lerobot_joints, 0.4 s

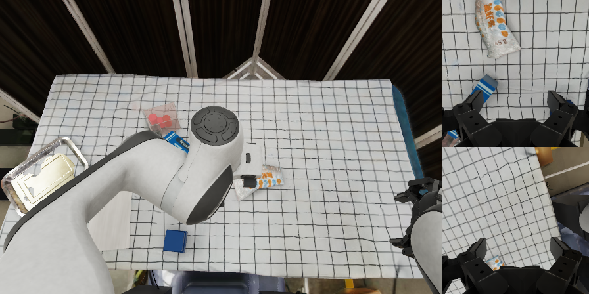R joints -12 -41 -10 -153 -7 111 45, 302 -381 307, 0 1 -100, -95 30 1, 85. L joints -10 -7 -22 -140 -5 134 16, 397 -5 207, 0 -2 -100, -100 0 0, 85. Camera 237 -11 849, 37 1 -93, 4 -100 0
{"right_j1.pos": -12.0, "right_j2.pos": -41.3, "right_j3.pos": -10.1, "right_j4.pos": -152.7, "right_j5.pos": -7.0, "right_j6.pos": 111.4, "right_j7.pos": 45.4, "right_grip.pos": 100, "left_j1.pos": -10.2, "left_j2.pos": -7.5, "left_j3.pos": -22.0, "left_j4.pos": -139.9, "left_j5.pos": -5.1, "left_j6.pos": 133.5, "left_j7.pos": 16.1, "left_grip.pos": 100}

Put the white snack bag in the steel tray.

{"right_j1.pos": -12.1, "right_j2.pos": -41.3, "right_j3.pos": -10.2, "right_j4.pos": -153.0, "right_j5.pos": -7.1, "right_j6.pos": 111.6, "right_j7.pos": 45.4, "right_grip.pos": 100, "left_j1.pos": -12.2, "left_j2.pos": 5.4, "left_j3.pos": -24.2, "left_j4.pos": -131.0, "left_j5.pos": 2.1, "left_j6.pos": 135.8, "left_j7.pos": 5.7, "left_grip.pos": 100}
